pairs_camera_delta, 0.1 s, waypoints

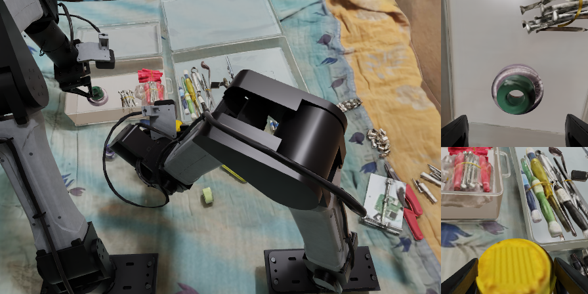R -117 -43 683, -2 -50 86, 99 -10 -3, 55. L -340 -167 724, 8 38 92, 28 88 -39, 73. Camera 638, 2 -50 -87

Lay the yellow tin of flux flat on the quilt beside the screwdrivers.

R: position x=-4 y=-1 z=-1 rotation rx=+4.6 ry=-4.7 rz=+4.5 grip=-40 | L: position x=+0 y=+0 z=+0 rotation rx=-0.1 ry=+0.3 rz=-0.5 grip=+1
